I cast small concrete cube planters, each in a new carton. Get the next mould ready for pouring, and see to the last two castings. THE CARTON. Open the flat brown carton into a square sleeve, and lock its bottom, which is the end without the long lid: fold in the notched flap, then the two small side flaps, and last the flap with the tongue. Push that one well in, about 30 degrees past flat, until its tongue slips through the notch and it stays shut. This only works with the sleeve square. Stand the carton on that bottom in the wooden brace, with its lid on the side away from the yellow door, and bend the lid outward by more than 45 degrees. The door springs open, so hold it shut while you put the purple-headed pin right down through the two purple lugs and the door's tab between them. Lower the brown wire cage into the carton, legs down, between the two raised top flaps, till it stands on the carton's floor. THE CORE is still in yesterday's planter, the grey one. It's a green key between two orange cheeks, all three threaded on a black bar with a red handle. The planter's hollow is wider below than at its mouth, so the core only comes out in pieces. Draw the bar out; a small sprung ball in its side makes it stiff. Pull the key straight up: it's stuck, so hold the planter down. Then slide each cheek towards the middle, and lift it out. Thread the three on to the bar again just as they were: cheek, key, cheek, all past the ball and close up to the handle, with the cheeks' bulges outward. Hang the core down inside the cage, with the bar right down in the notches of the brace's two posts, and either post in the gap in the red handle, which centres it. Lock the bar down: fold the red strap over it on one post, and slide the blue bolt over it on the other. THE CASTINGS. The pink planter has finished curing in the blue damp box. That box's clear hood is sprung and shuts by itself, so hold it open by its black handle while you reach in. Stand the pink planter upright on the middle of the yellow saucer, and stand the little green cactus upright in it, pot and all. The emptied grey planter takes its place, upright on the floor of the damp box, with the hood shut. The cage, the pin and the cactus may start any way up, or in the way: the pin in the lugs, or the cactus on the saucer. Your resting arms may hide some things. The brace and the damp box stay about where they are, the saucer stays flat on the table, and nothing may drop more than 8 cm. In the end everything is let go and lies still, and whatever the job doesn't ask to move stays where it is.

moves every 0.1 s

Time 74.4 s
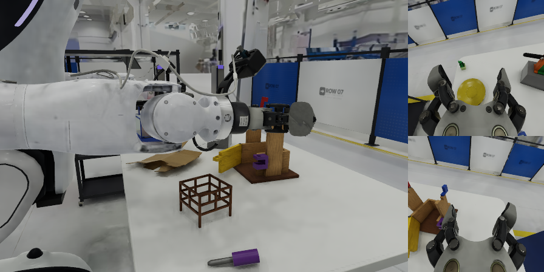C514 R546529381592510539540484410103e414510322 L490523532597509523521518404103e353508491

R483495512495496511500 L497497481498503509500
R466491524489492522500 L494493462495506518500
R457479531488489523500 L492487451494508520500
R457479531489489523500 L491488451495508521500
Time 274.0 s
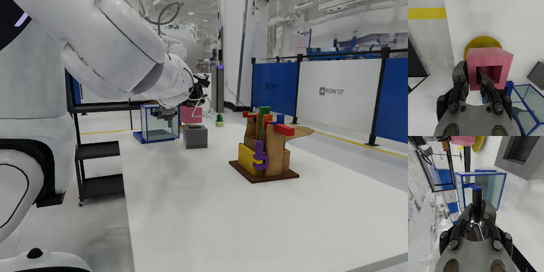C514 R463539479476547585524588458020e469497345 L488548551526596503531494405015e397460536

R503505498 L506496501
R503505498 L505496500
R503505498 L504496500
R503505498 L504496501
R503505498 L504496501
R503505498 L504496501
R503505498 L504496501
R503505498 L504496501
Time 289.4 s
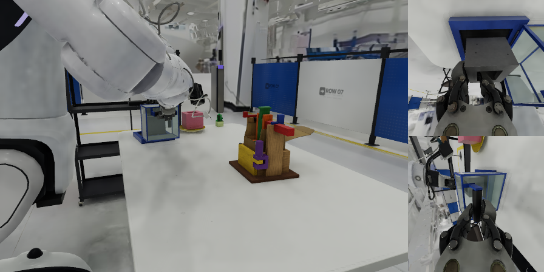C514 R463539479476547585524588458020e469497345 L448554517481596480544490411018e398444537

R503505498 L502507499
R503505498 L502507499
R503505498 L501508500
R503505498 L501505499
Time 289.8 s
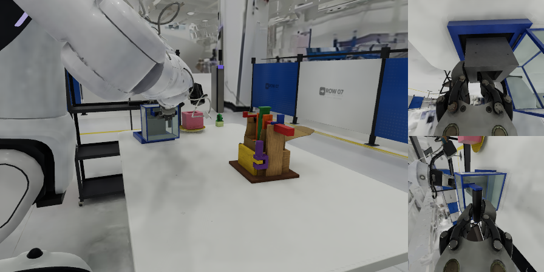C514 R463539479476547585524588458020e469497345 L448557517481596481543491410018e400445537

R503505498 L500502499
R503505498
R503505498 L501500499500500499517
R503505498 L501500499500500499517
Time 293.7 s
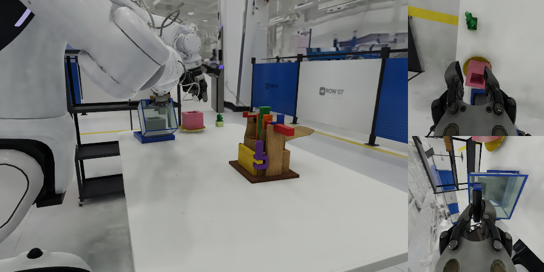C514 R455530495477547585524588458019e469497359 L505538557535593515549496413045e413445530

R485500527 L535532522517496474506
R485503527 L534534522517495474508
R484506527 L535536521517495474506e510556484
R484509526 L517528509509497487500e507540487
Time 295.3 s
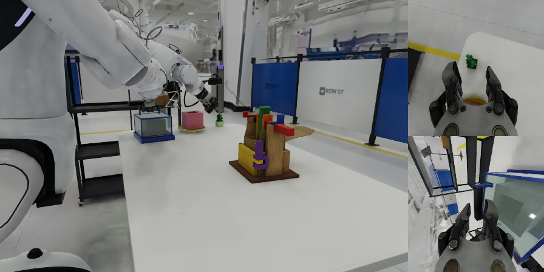C514 R440539524477548584524587457030e456496390 L520549566564567539554498416055e415463527

hold
hold
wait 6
R503493486 L502508503500505500500
R507486472 L505517505500510501500
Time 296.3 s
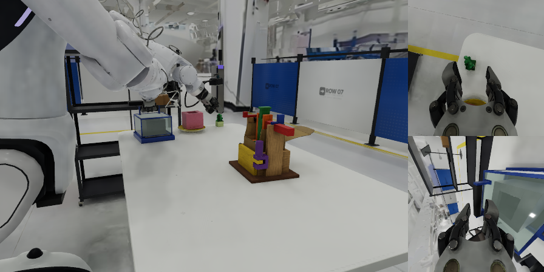C514 R441539520476549584523587456032e458496386 L522551566566566535549497413055e416465526

R514483463502500493500 L502522508500510502500
R516481462504498486500 L503522507500509502500
R519483459504496479500 L503519505501504501500
R522484458505496474500 L503517503
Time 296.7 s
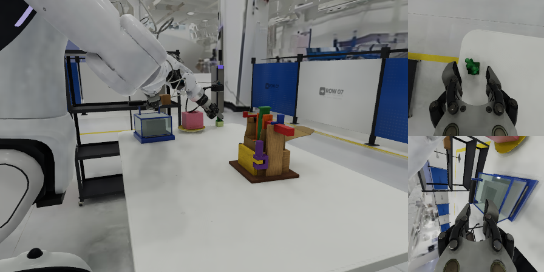C514 R449533504486549586544581461032e468496369 L523558569568567529541498409055e420471520

R523485457505495472500 L505515499
R522485457505495472500 L506514501
R523485457505495471500 L504509500
R521485456505495472500 L501505497
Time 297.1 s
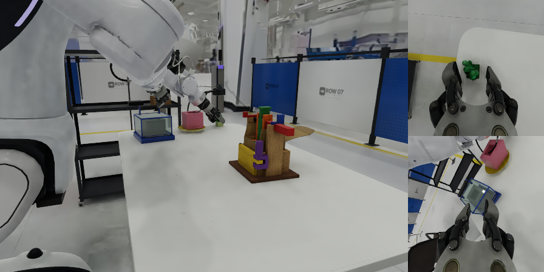C514 R460529487500546589576558469032e476489351 L525562570568567529541498409055e425477512

R522486456505495473500 L500502497
R522486456505496472500
R523486457505496472500
R522487457505495473500
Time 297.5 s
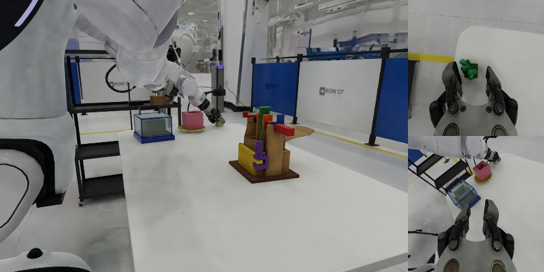C514 R471524469512537592595524478032e479479334 L525563569568567529540498409055e425477512

R523487456505496473500
R523488456504496473500
R512493474502498485500 L500499501500500500492
R503498491501500496500 L500499501500500500492
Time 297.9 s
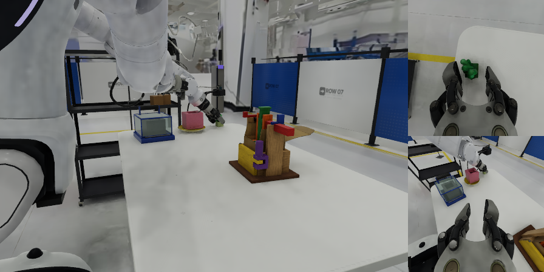C514 R479520456518528594598497482032e478472321 L525563569568567529541498409050e424477512

R497498500 L501499501500500500484
L501499500500500500484
L501500499499500500484
L500501498499501500484
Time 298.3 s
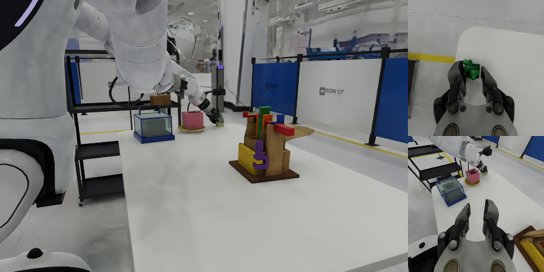C514 R479520456518528594598497482032e478472321 L525562569568567528541498409031e425477512

L500500500500500500484
L500501499500500500484
L499501499500500501492
L500501499500500501492
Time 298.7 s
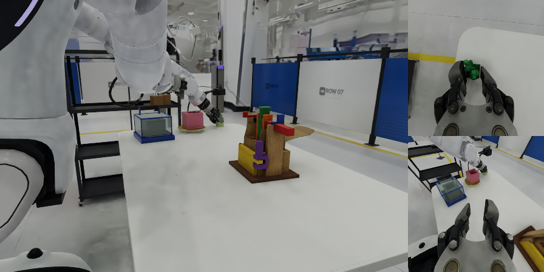C514 R479520456518528594598497482032e478472321 L525562570568567529541498409029e425477512

L500501499500501500492
hold
L499502499
hold
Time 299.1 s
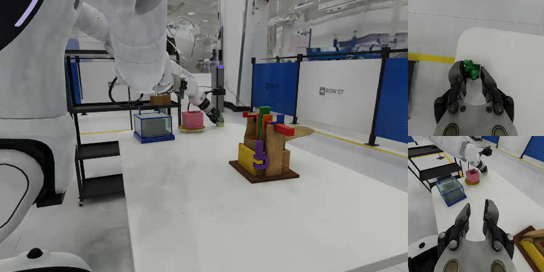C514 R479520456518528594598497482032e478472321 L525562569569567528540497409029e424476513

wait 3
L497489499
L496477497
L493463497
L492456498
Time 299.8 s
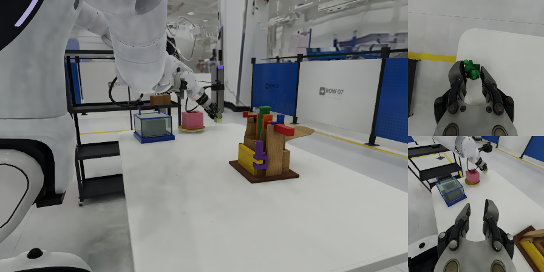C514 R479520456518528594598497482032e478472321 L522555567568568528540498408029e417467524

L488452494
L486450491
L482455488
L479461485e463481518
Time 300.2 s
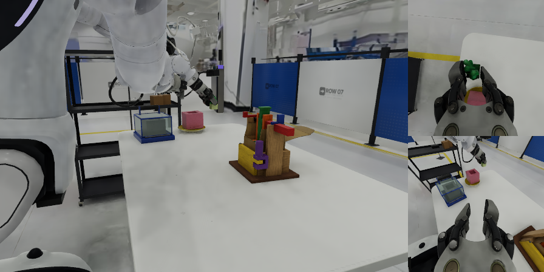C514 R479520456518528594598497482032e478472321 L516539561568568528540498408029e405455534

L475478482500503499490e463490514
L473490481499505499490
L478498487
L479499487500502499490
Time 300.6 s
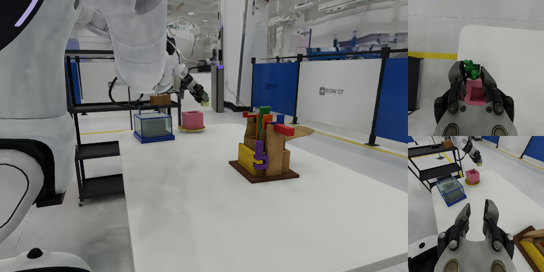C514 R479520456518528594598497482032e478472321 L506535554569568524535498407029e393452538

L479499485501503498490
L477502484500504500490
L485502492
L489501494
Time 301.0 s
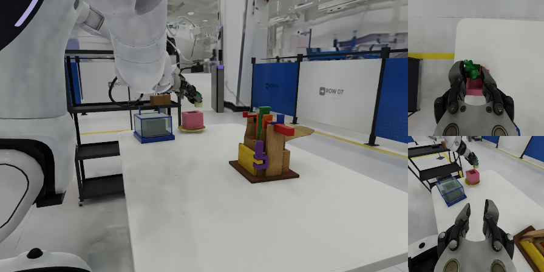C514 R479520456518528594598497482032e478472321 L499536549571567522532498405029e387451539

L490500493500501499490
L489501491500502500490
L490501494
L493501495500501500490
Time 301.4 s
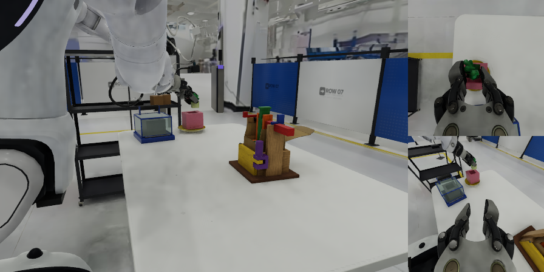C514 R479520456518528594598497482032e478472321 L495536546571567521530498405029e383450540

L494500496
L494501495500501500490
L493501495
L494500496500501500490e491503500
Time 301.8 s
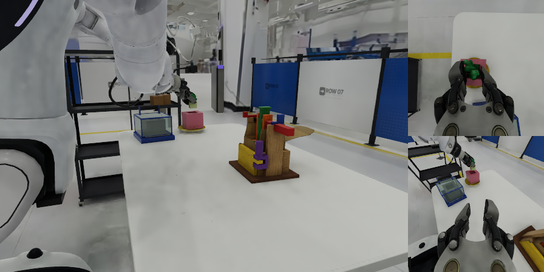C514 R479520456518528594598497482032e478472321 L493536545572567520529498404029e382450540

L496500498
L498501499
hold
hold
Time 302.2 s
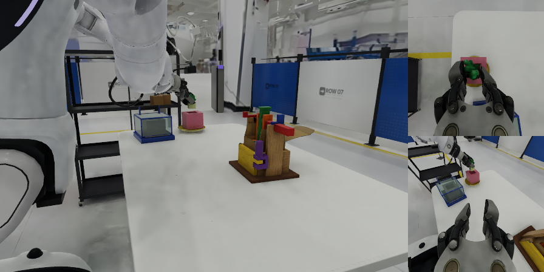C514 R479520456518528594598497482032e478472321 L492537544571567520528498404029e380451540

L501498499
hold
hold
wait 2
L501506501
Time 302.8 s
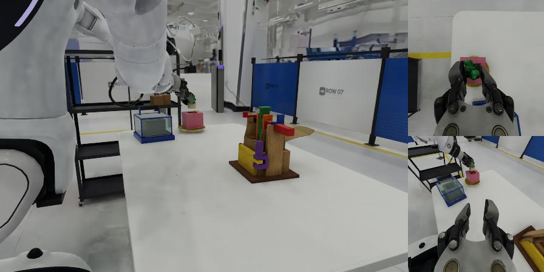C514 R479520456518528594598497482032e478472321 L492536544572567519528498404029e380451540

L501511501
L500512500
L499512498
L500511499
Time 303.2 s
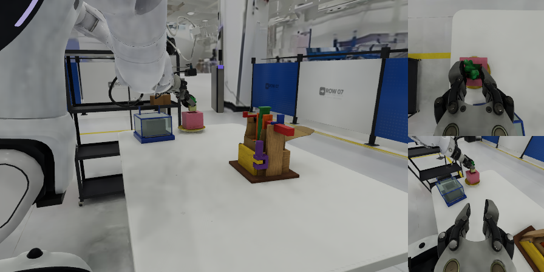C514 R479520456518528594598497482032e478472321 L493540545572567520528498404029e382453540

L499511498
L499507499
L499508499
L500509499
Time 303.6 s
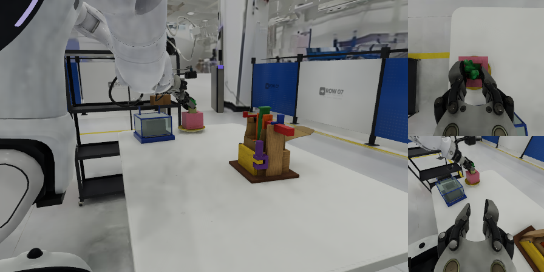C514 R479520456518528594598497482032e478472321 L493542545572567520528498404029e383453539

L499510498
L499507498
L499504499
L500502499500500500527
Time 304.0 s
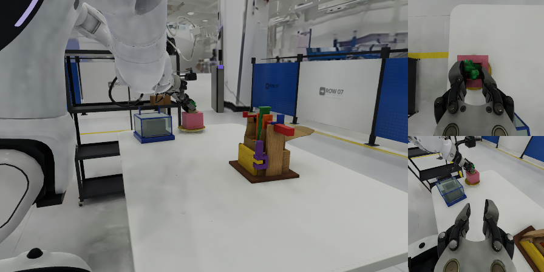C514 R479520456518528594598497482032e478472321 L493544544572567520528498404032e383454539

L500502499500500500527
L499502499500500500520
L499502500499500500505
L499502500
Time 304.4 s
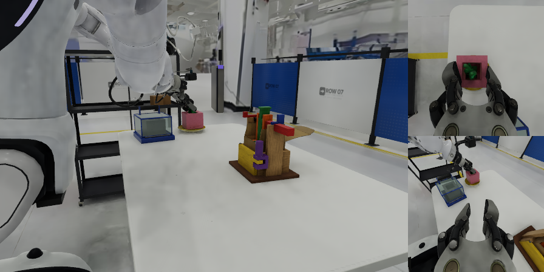C514 R479520456518528594598497482032e478472321 L493544544572566519528497404055e383454539

L499502501
L499502500
L499502500
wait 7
L499489500
L499479500
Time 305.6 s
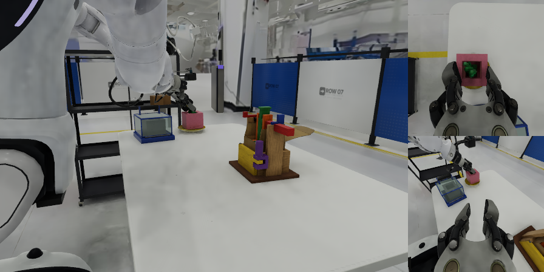C514 R479520456518528594598497482032e478472321 L492543544571568519528497404055e382453539

L498468501
L496464500
L489459497
L484456495
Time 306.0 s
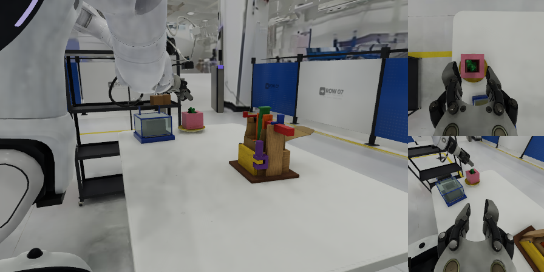C514 R479520456518528594598497482032e478472321 L489532542571568519528497404055e376449540

L481455495
L480454496
L488470499
L497486502
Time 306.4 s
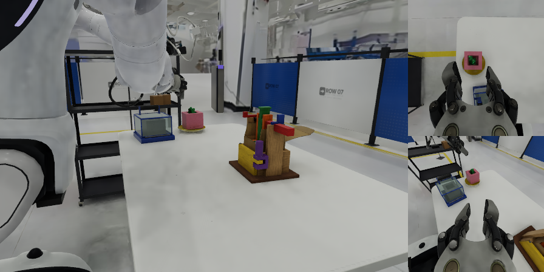C514 R479520456518528594598497482032e478472321 L482518540572567519528497404055e363446539

L500497502
L501498501
L501498501
L501498501
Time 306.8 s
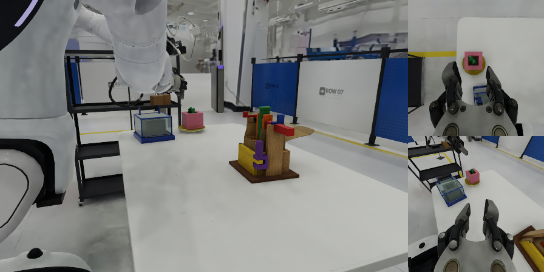C514 R479520456518528594598497482032e478472321 L482517540572567519528497404055e363446539

L501498501
hold
hold
hold
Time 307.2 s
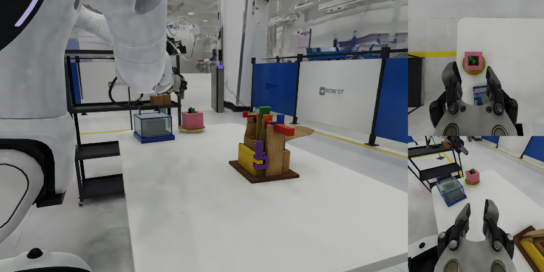C514 R479520456518528594598497482032e478472321 L482517540572567519528497404055e363446539

hold
hold
hold
hold
